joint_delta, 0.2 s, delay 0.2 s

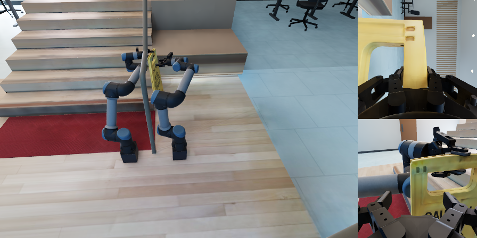R joints -204 -96 84 -72 -12 -95, 549 -80 764, 37 90 -21, 92 -38 -4, 85. L joints -195 -57 57 -179 -154 -90, 679 -28 792, 19 -98 0, -1 -1 100, 34. Camera -1159 -170 1700, 70 -5 -71, -7 -100 0

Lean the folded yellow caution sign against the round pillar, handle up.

R536547455540500460485 L501499501499499500466
